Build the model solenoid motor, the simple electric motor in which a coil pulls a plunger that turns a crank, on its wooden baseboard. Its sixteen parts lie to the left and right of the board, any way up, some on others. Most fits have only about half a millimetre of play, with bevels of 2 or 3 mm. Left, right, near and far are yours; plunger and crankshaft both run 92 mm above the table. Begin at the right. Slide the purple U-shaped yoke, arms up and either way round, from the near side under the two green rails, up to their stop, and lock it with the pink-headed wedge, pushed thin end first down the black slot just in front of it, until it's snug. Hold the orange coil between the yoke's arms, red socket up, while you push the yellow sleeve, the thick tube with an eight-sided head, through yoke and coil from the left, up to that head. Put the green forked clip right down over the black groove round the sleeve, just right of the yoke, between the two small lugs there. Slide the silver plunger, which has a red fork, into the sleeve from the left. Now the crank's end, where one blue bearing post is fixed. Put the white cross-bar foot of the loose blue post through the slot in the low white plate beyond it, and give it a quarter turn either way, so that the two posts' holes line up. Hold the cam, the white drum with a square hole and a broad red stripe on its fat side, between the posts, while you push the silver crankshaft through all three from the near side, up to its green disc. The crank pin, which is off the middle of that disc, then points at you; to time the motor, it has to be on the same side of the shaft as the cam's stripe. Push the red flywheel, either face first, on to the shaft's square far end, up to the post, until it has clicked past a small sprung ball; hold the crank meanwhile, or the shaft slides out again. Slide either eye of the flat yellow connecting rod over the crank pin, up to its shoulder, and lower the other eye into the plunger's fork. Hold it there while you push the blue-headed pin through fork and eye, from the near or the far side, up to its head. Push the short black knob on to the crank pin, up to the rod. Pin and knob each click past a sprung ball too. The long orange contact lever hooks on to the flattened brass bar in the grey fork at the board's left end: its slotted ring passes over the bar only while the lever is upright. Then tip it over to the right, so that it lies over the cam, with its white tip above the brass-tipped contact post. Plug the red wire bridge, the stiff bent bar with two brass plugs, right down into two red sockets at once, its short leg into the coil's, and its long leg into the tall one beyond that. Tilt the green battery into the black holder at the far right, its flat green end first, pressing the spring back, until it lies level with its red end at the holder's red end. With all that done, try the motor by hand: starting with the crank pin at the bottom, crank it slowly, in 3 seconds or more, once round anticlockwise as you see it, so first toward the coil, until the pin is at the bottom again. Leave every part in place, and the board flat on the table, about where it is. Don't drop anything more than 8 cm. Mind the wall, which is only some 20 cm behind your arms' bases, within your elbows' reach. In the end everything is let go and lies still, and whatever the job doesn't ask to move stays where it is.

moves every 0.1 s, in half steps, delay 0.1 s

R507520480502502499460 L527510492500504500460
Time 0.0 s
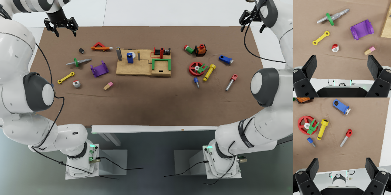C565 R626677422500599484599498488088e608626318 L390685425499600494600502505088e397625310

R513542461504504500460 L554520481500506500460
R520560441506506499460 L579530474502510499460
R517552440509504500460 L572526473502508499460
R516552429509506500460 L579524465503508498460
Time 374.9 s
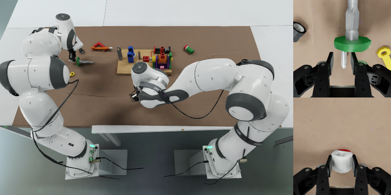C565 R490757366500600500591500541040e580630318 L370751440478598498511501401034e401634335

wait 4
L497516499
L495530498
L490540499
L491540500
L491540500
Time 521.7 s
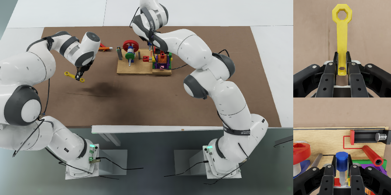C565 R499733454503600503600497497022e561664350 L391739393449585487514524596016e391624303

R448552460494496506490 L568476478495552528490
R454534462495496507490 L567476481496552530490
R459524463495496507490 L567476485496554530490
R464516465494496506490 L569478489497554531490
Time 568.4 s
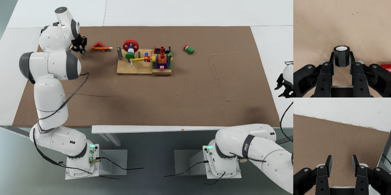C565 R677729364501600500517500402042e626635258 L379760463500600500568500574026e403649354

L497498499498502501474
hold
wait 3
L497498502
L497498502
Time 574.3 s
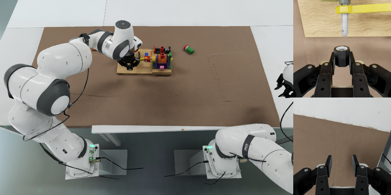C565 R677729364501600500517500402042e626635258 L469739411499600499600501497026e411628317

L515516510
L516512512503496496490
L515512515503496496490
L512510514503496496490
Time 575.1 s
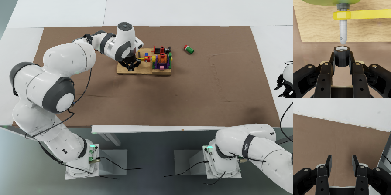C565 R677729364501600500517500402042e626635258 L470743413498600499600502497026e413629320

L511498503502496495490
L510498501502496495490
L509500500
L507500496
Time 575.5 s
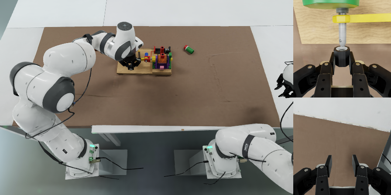C565 R677729364501600500517500402042e626635258 L470743414499600500600501498026e413629320

L508502493
L505502493
L502502495
L498502497
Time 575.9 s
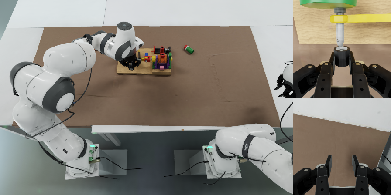C565 R677729364501600500517500402042e626635258 L471743414500600500600500499026e413629320

L498502497
L498502497
L498502497
hold
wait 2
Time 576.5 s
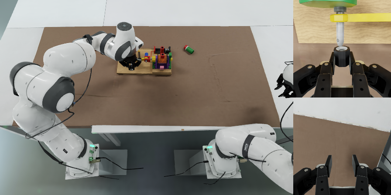C565 R677729364501600500517500402042e626635258 L471743413500600500600500499026e413629320

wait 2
L498500497
L495502496
L495502496
L496500497
hold
L497496499
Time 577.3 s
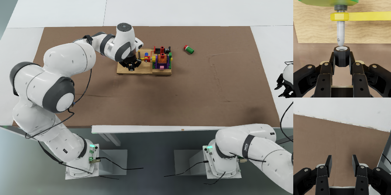C565 R677729364501600500517500402042e626635258 L471744413500600500600500499026e413629320

L497496499
L497496499
L497496499
L499496498
L499496503
L499496507
L500496512
L499496514
L501496513
L502496512
L504498511
L506498510
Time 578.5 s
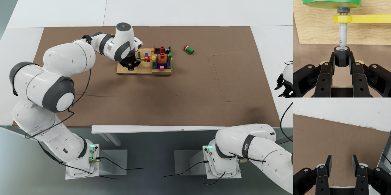C565 R677729364501600500517500402042e626635258 L470744414500600500600500500026e413629320

L505498509
L502500508
L500504504
L500504504
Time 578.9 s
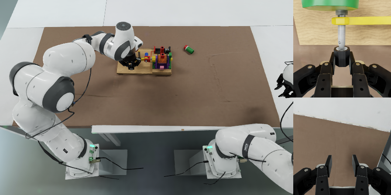C565 R677729364501600500517500402042e626635258 L471743414501600500600499499026e413629320

L500504504
L500504504
L500504504
hold
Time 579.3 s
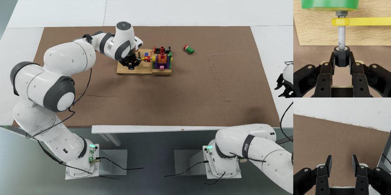C565 R677729364501600500517500402042e626635258 L471743415501600500600499499026e413630321

hold
hold
L500498496
L500498496
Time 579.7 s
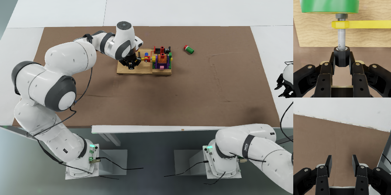C565 R677729364501600500517500402042e626635258 L471744415500600500600500499026e414630322

L503500501
L503500505498502501490
L504500511
L504502520
L504502528
L503502530
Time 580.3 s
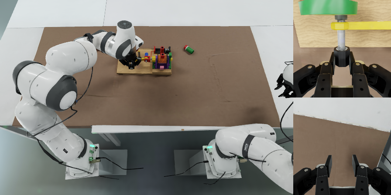C565 R677729364501600500517500402042e626635258 L471744416500600499600500498026e414630323

L504500532
L504500532
L504500532
L502500533
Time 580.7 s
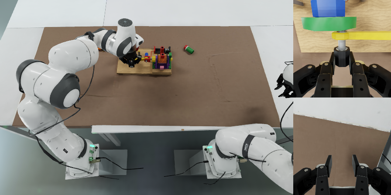C565 R677729364501600500517500402042e626635258 L471744420499600499600501498026e416632325

L503500530
L504500528502500499490
L503500526
L502498524503500498490
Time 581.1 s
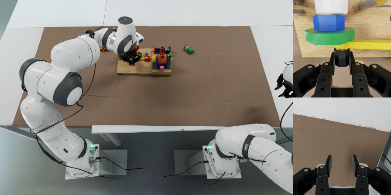C565 R677729364501600500517500402042e626635258 L471744423500600499600500498026e417633327

L500498525506498499490
L498496526506498499490
L499494528508498498490
L499494528508498498490
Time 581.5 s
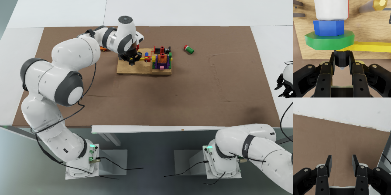C565 R677729364501600500517500402042e626635258 L471744424500600499600500498026e417633327

L499494528508498498490
L499494528508498498490
L499494528508498498490
L499494528508498498490
L499494528508498498490
L499494528508498498490
L499494528508498498490
L494496526508498498490
L490498524506498499490
L487498521506498499490
L481500520506498499490
L477502517506498499490
L474502515
L470504512
L467506511
L467504511
L467504511
L467504511
L467504511
L467504511
L467504511
L467504511
L467504511
L472504507504498500490
L477502504503496501490
L481502499
L486502496
L490500494500494500490
L487502493500498500490
L484504493500502500490
L481504495500498500490
L478504494500494500490
L476504493500498500490
L471506493501502502490
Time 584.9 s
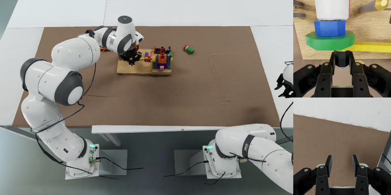C565 R677729364501600500517500402042e626635258 L471744424500600499600500498026e417633327

L469504494501500502490
L465504494501496502490
L467504493
L467504493
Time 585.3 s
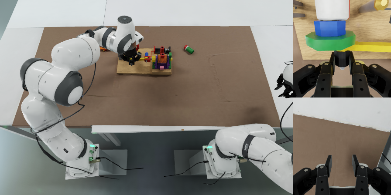C565 R677729364501600500517500402042e626635258 L471744424500600499600500497026e417633327

L468504495
L469502494
L471502493
L471502493
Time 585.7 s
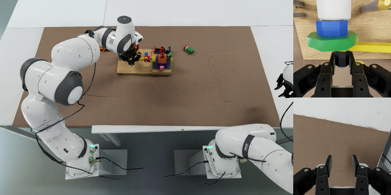C565 R677729364501600500517500402042e626635258 L470744424500600499600500497026e417633328

L471502493
L472500495
L476498495
L481496495
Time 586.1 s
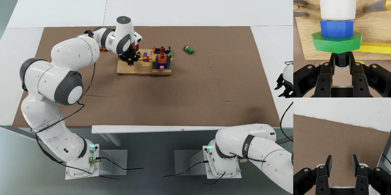C565 R677729364501600500517500402042e626635258 L469745424500600498600500498026e417633328

L485494494
L487494493
L488494495
L490494494
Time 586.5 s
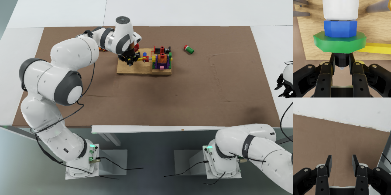C565 R677729364501600500517500402042e626635258 L468745424500600498600500499026e416633327

L490494494
L494494494
L499496494
L502496495
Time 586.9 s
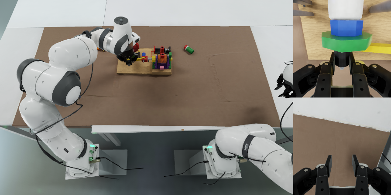C565 R677729364501600500517500402042e626635258 L466745424500600499600500499026e416632327

L504498495
L506498494
L507498496
L507498496
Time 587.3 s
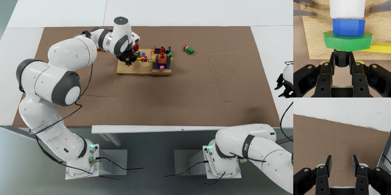C565 R677729364501600500517500402042e626635258 L466745424500600500600500499026e415632326

L507498496
L512502498
L516504500497502499490
L516504500
L516504500497502499514
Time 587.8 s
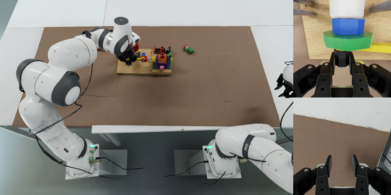C565 R677729364501600500517500402042e626635258 L466745424499600500600501499026e415632326

L514504501497502499513
L514504501497502499513
L515504503497502499507
L513506502
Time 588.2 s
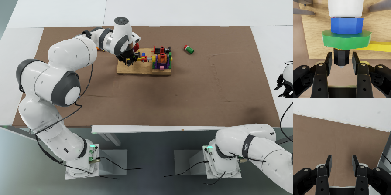C565 R677729364501600500517500402042e626635258 L466745424499600500600501499040e415632326

L512506505
L510508506
L508508507
L507510508
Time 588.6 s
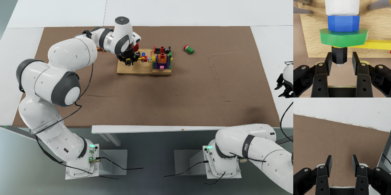C565 R677729364501600500517500402042e626635258 L467744423499600499600501498040e415632326

L507510508
L506510506
L505506504
L503502501
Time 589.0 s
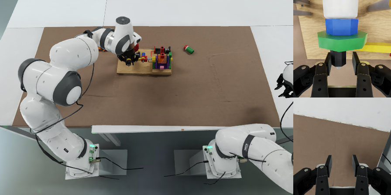C565 R677729364501600500517500402042e626635258 L468745424499600499600501498040e416633327

hold
hold
hold
L498474501
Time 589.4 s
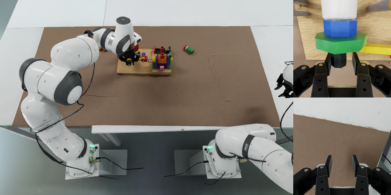C565 R677729364501600500517500402042e626635258 L468746424499600498600501499040e417633328

L498452501
L486426496500506500500
L474406490498512501500
L444410478499526503500
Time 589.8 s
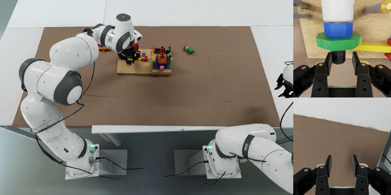C565 R677729364501600500517500402042e626635258 L468741425499600497600501497040e416633327

L419422470497538504500
L424450471500532504500
L410464474499534507489
L401474475500540509489
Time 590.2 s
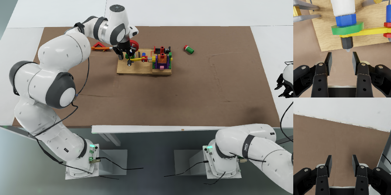C565 R677729364501600500517500402042e626635258 L462730424500600495598500481040e412630323

L387478483499548510489
L380478489499552510500
L375480498499552510500
L378484506500552512500
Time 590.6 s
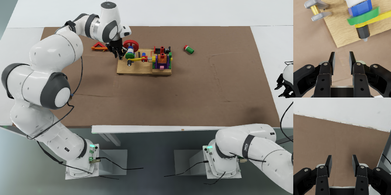C565 R677729364501600500517500402042e626635258 L450727424497600493591500459028e408629321

L382492515500552512500
L387498524500552512500
L416498514500538509500
L422504525501538511500
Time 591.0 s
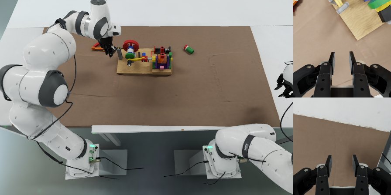C565 R677729364501600500517500402042e626635258 L436726428493600493577501437028e406628321

L422508537500540512500
L433508533501532511500
L431516550500536512500
L428520563501540513500
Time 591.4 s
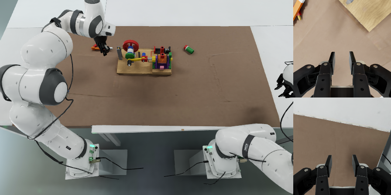C565 R677729364501600500517500402042e626635258 L427726431491599493565501424028e405629322

L441518558501534513500
L439526568501534513500
L440530577501540513500
L447524569502532512500
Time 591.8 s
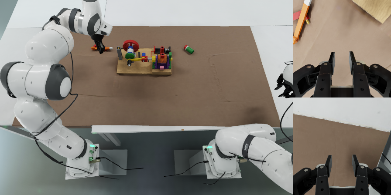C565 R677729364501600500517500402042e626635258 L421729438488599494550500413028e406631327

L446530576502536512500
L448532584502540512500
L455526571501534511500
L459534578501534511500
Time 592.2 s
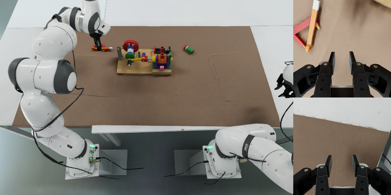C565 R677729364501600500517500402042e626635258 L416733447486599495532500405028e408635335

L465538586500538512500
L471534576501532511500
L477536574501532511500
L483534572501530511500
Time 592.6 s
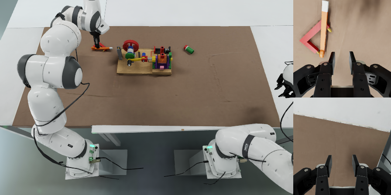C565 R677729364501600500517500402042e626635258 L413737455483599497517499402028e410639341

L483530564502528508500
L481530556502522508500e491534542
L478528547502516508500
L478526538504512507500
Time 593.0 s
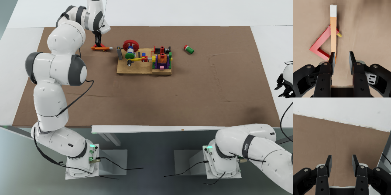C565 R677729364501600500517500402042e626635258 L413743463481598498503498400028e412645348

L476520531504510507500
L477518524504508507500
L478516519504506507500
L477518517506504506500
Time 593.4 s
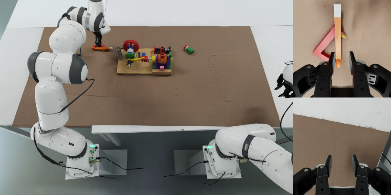C565 R677729364501600500517500402042e626635258 L412746465481598498499498400028e411648351

L477518515506502506500
L477516513506502506500
L478512510503502505500
L480506509503502505500
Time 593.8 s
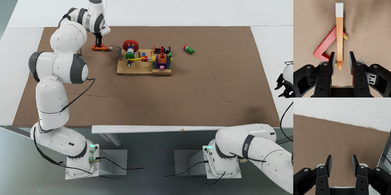C565 R677729364501600500517500402042e626635258 L412748466481598499499498400028e411649352

L480504509503502505500
L483502510505502504500
L483502510505502504500
L484502509505502504500
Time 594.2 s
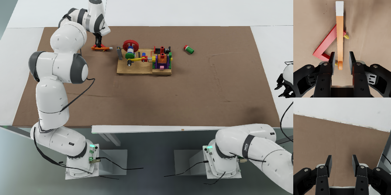C565 R677729364501600500517500402042e626635258 L411749467480598499498499400028e411649352

L489502504
L495502498
L500502496
L502502495
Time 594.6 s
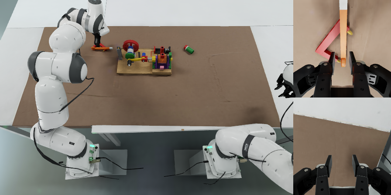C565 R677729364501600500517500402042e626635258 L409749468479598501497500400028e410649353

L502500495
L502498495
L500498496
L500496496
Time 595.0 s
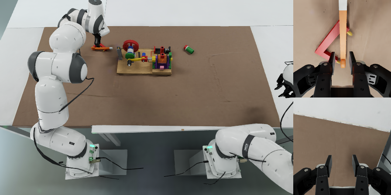C565 R677729364501600500517500402042e626635258 L409749468478598501497500400028e410649353

L500496496
L501496497
L501496497
L498512497
L494524497
L491534496
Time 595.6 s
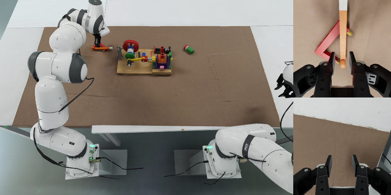C565 R677729364501600500517500402042e626635258 L409750468478598501497500400028e410649353

L492530498
L491528500
L490526503
L490526506
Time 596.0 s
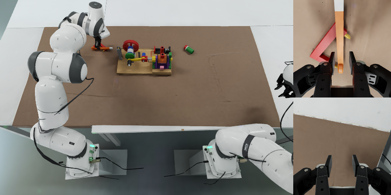C565 R677729364501600500517500402042e626635258 L409753466479598501497500400028e410649353

L489528509
L487528510
L488530511
L488526511
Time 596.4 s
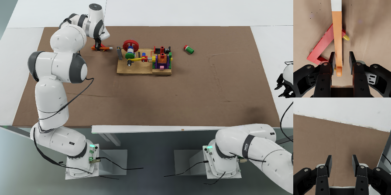C565 R677729364501600500517500402042e626635258 L408756466479598501497500400028e410649353

L491522512
L491516512
L492512514
L493510513
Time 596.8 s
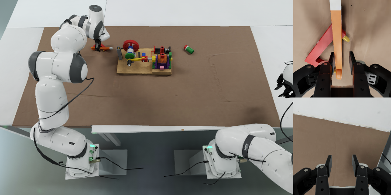C565 R677729364501600500517500402042e626635258 L408758466479598501497500400028e410650353

L493510513
L493510513
L495508512
L497504511
L499500510
